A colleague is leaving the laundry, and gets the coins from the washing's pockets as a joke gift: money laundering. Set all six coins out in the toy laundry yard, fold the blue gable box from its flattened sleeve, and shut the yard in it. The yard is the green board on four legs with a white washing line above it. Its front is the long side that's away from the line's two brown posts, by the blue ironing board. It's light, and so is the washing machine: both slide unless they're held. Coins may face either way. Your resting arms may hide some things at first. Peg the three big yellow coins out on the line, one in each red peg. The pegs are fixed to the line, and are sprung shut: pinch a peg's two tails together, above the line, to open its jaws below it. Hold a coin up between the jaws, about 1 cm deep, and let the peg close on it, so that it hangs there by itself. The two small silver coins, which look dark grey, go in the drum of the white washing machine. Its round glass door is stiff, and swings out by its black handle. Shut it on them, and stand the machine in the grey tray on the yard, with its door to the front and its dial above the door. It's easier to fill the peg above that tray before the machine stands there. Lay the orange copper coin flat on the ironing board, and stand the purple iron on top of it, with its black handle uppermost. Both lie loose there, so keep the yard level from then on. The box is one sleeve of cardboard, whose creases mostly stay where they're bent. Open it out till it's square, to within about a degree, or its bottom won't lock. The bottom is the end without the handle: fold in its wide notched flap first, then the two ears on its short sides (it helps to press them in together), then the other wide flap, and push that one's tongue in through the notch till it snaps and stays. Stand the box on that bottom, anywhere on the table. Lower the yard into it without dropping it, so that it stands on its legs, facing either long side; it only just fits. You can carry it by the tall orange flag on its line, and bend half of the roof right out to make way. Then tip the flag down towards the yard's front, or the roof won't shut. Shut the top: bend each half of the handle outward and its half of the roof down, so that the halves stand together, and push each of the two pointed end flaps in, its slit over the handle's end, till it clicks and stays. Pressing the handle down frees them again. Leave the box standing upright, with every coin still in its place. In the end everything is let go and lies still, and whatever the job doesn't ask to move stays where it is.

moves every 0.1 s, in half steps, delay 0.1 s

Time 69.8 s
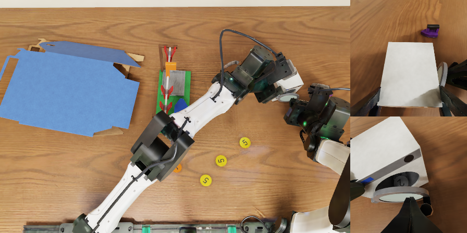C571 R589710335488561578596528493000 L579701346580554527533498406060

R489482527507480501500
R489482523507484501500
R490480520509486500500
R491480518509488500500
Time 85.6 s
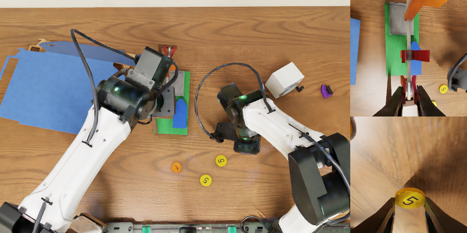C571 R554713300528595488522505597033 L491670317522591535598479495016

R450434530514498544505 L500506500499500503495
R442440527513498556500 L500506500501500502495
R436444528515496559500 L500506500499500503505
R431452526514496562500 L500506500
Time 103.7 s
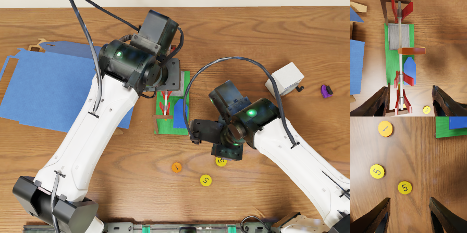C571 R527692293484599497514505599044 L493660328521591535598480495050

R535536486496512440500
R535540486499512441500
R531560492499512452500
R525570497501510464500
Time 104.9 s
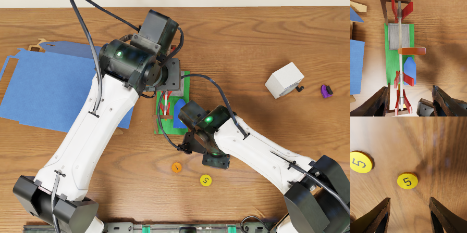C571 R530707290519598495522501598044 L493660328521591535598480495050

R521546483493502486500
R521546483493500486500
R523540483494500487500
R523534483494500487500
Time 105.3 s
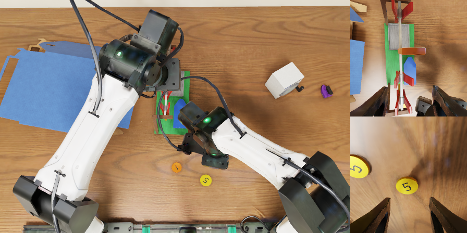C571 R530710290520598495522501598044 L493660328521591535598480495050

R523530483496500486500
R521528483496500486500
R521528483496500486500
R521528483494500487500
R521528483494502487500
R521528483494502487500
R521528483494502487500
R522528485494502487500
R521528483494502487500
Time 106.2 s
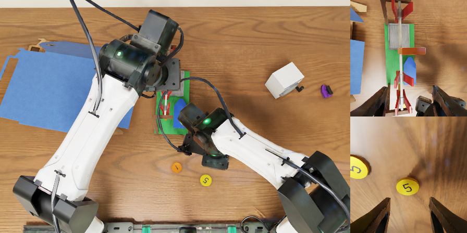C571 R531711290521598494522501598044 L493660328521591535598480495050

R516522488497500488500
R514518491498500492500
R514516491498500492500
R514516491498500492500
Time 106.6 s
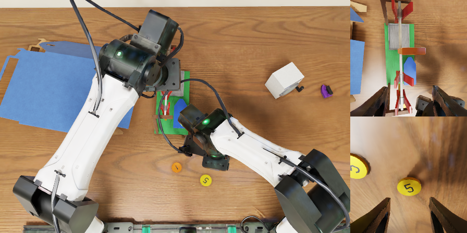C571 R531712289522597494522502598044 L493660328521591535598480495050

R514516491498500492500
R513516490498500492500
R515516489497500493500
R513516490498500492500
R513516490498500492500
R514516491498500492500
R514516491497500493500
R512516492498500492500
R512516492498500492500
R512516492498500492500
R517526490497500493515 L497522499
R522536490497500493515 L496538500500498500500
R521532488497500493507 L493544494
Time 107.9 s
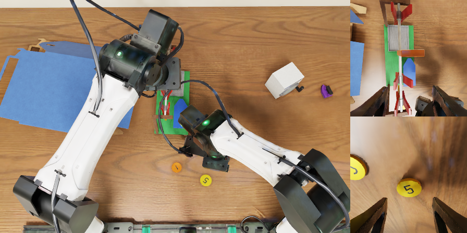C571 R532713289523597494522501598054 L494661329521591536598479495050

R520532491497500493500 L491540486
R519530493497500495500 L492530488
R519528493497500495500 L491520486
R518524491497500493500 L491516486
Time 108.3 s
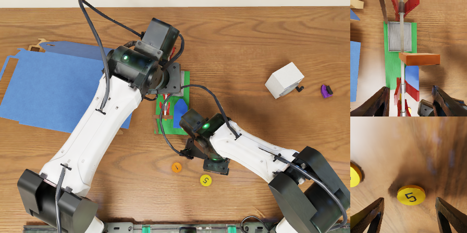C571 R533717288523597494522501598058 L494668329520592534598480496050

R514522493497500493500 L492512488
R515524495497500495500 L493514486
R515520495 L493510486
R514516493497500495500 L494504487
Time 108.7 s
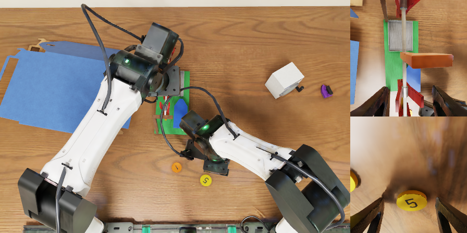C571 R533719288523597494522501598058 L493671329520592534598480496050

R514516493497500495500 L494498487
R511512495497500495500 L495496489
R508506498497500495500 L494496487
R504502500497500495500 L494496487
R505502502497500495500 L494496487
R504504505 L495496489
R504504505 L495498489
R504504505 L496496491
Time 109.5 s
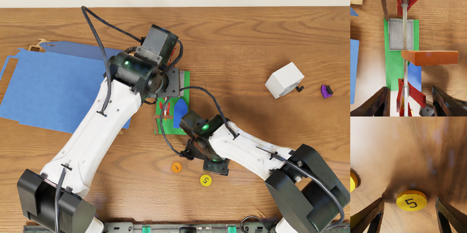C571 R533719288523597494522501598058 L493671329520592535598480496050

R504504505 L496500491
R504504505 L497500493
R504504503 L497500493
R503504501 L497498493
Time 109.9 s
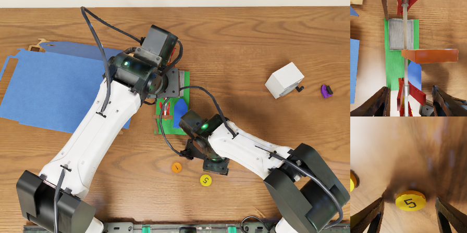C571 R533719288524597494522501598058 L493671329520592535598480496050

R502504499 L497498493
R504504498 L497498493
R504504498 L497498493
R504504498 L497498493
R504504498 L497498495
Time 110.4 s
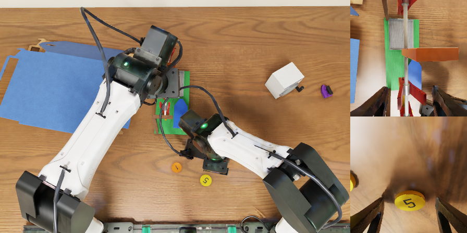C571 R533719289525597494522501598058 L493671328520592535598480496050

R504504498
R504504498
R504504498
R503504496
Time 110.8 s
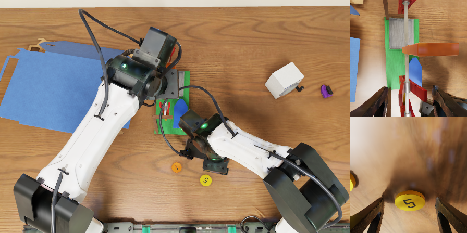C571 R533719289525597494522501598058 L493671328520591535598480495050

R503504496
R504504498
R504504498499500498495 L498500501500498500495
R504504498499500498495 L496500500500498500495
R503504496497500499490 L496500500500498500490
R505502496497500499490 L494498501500498500490
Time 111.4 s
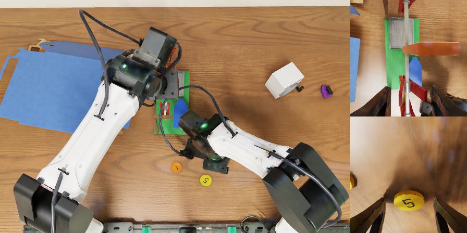C571 R533719289525597494522501598052 L493671328520591535598480496044

R502504495497500499490 L492498502500498500490
R500504496498500501490 L492498502500498500490
R502504495498500501490 L492500502500498500490
R501504493496500502490 L492502502500498500490
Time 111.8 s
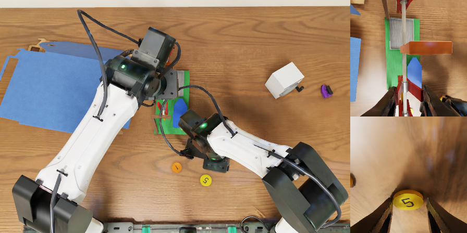C571 R533719289526596494522500598036 L492671327521591535598479496029

R499474494497500504490 L494502501498498501490
R498444496498500505490 L496502502498500501490
R493416503500500509495 L498502501500500500491
R484424514507500514495 L498502501498500501494
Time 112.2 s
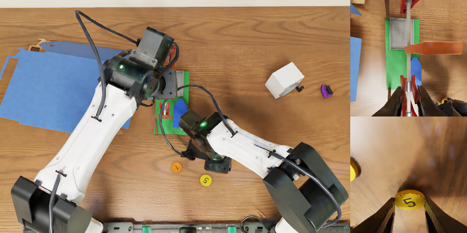C571 R535716288529595491522503598033 L492671328521591536598479496017

R475434527510498531495 L498502501498500501495
R474444530507496543505 L498502501498500501495
R470448534505494553500 L496502502499500503495
R463454538508492558500 L496502502499500503505
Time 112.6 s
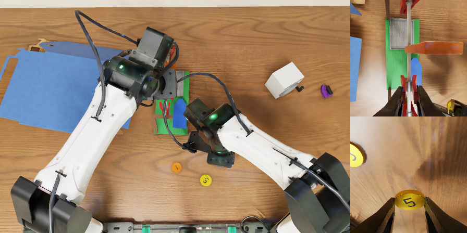C571 R534707292518598494523502597033 L492671328521591536598479496016

R457462536507488561500 L496502502
R459466530504488560500
R460470523504486560500
R460472519504486560500
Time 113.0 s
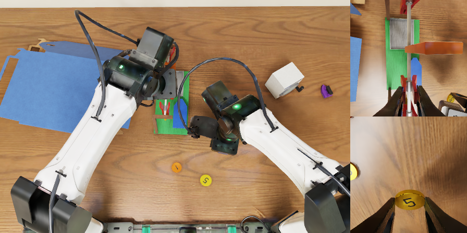C571 R530703301492600500522502598033 L492671327521591536598479496016

R463472515502486561500
R462472514502486561500
R460470514505484562500
R459470513505484562500
